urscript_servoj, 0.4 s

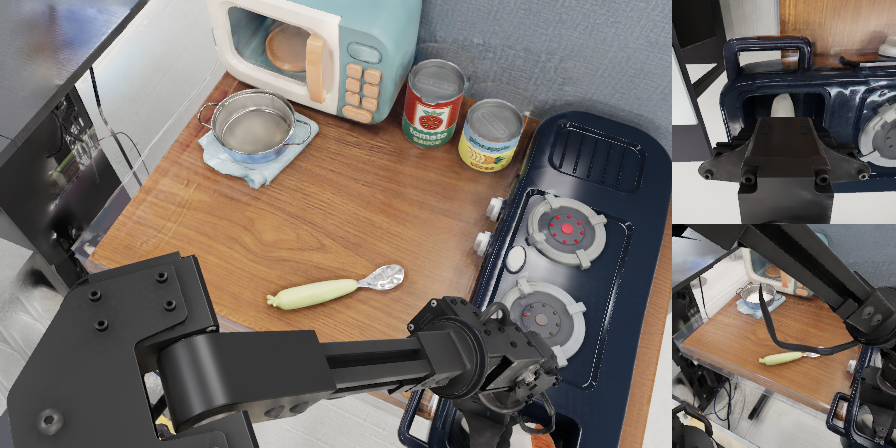R joints -41 9 36 -12 39 -125, 198 -202 51, 1 -16 -99, 100 2 1, 33. Camera 17 -136 615, 46 23 -86, 45 -89 0
servoj([-0.7232, 0.1656, 0.6273, -0.2118, 0.6797, -2.1772])
rq_move(89)

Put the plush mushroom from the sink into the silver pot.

servoj([-0.7251, 0.2040, 0.6402, -0.2179, 0.6471, -2.1479])
rq_move(85)
